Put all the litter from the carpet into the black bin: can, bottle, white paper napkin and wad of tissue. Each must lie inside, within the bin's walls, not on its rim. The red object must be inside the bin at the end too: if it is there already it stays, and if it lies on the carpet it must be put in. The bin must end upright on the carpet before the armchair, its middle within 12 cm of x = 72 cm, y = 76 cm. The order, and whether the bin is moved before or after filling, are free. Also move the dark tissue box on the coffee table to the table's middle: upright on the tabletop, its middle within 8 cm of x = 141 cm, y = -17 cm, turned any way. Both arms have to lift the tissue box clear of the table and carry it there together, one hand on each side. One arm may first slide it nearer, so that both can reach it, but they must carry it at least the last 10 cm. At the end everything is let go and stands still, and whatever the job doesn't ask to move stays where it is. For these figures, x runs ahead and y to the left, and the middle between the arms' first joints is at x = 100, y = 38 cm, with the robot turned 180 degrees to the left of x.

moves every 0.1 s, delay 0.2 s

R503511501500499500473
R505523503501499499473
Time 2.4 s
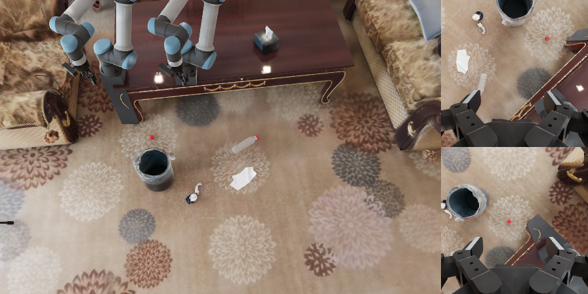C563 R311893557502600502425501566085 L435894558501600504426498567085

R510546506502497499473
R515565509503496498490
R520586512504495498488
R523600514505495498500
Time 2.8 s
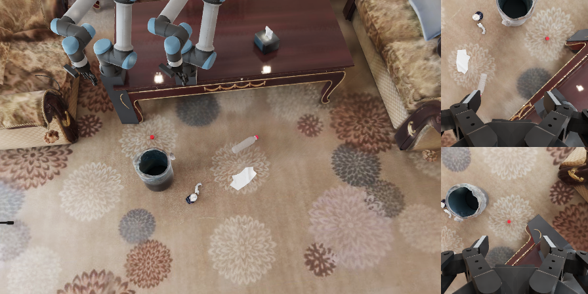C563 R312898558503600502425501566064 L435894558500600504426498567085

R525609515505494497500
R526614517505494497500
R527617517505494497500
R528618518505494497500
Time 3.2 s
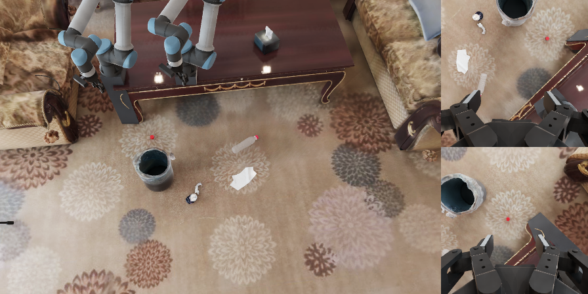C563 R316916559504600505422500563058 L435894558500600504426498567085

R528618519506493497500
R528618520506493497500
R528618520506493497500
R528618521506493497500
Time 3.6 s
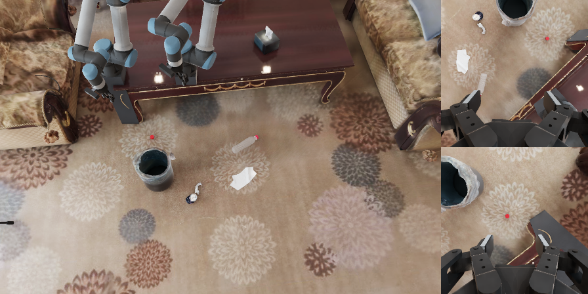C563 R323948563506599509419500558058 L435894558500600504426498567085

R528618521506494497500
R528617521505494497500
R528617521505494497500
R528617521505494497500
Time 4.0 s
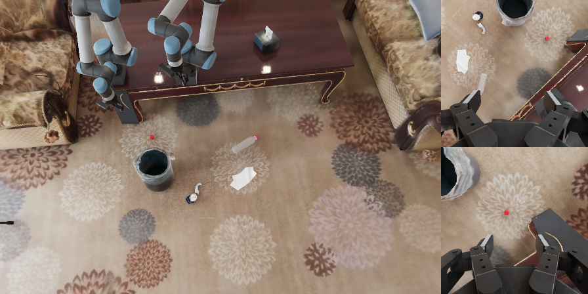C563 R330976566508599514416499553058 L435894558500600504426498567085

R528617522506493498500
R528617522506493498500
R528617521506493498500
R528618521506494497500
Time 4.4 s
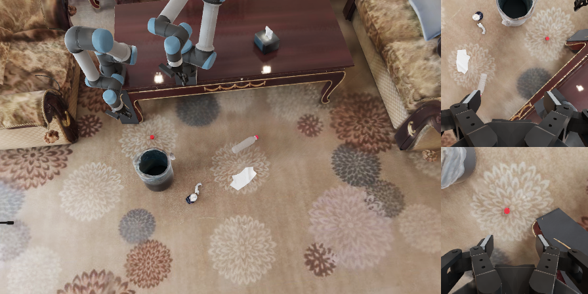C563 R336999569509598518413499549058 L435894558500600504426498567085

R527618521505494497500
R527618521505494497500
R527618521505494497500
R527617520505494497500
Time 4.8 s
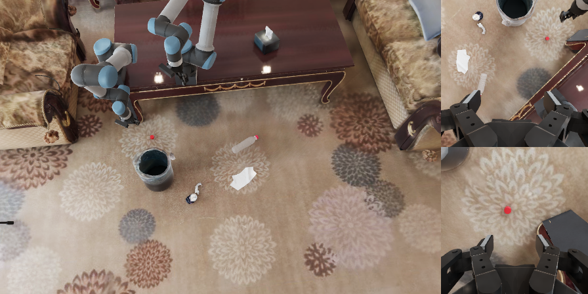C563 R343999573510597523410499544058 L435894558500600504426498567085

R525611519505494498500
R524605518505494498500
R520590516505495498500
R517576515504496498500
